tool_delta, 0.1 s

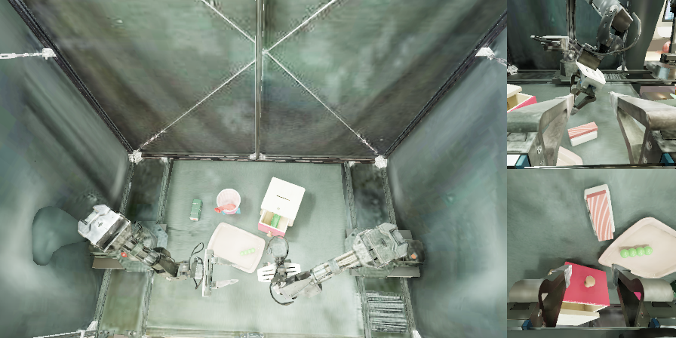R 77 1139 157, -9 86 49, -99 -3 -13, 49. L -65 1039 110, 100 1 -2, -2 1 -100, 40. Camera 1237, 0 90 44, 100 0 0

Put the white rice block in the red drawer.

R537501507496491488501 L500500500500500500501
